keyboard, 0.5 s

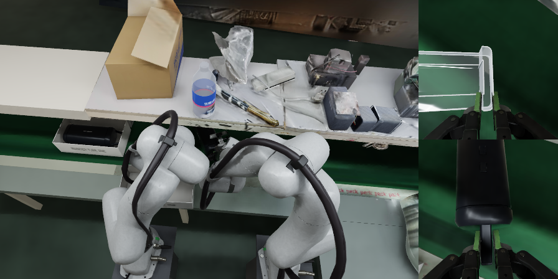R 57 1132 618, -20 81 56, 94 -1 35, 21. L -222 1188 693, -17 81 56, 84 -18 52, 18. Camera 1225, 1 85 52, 100 -1 0

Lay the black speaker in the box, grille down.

R> d29 f4 w12 k1 e5 L> d3 r23 s12 k2 e3 j1 x18
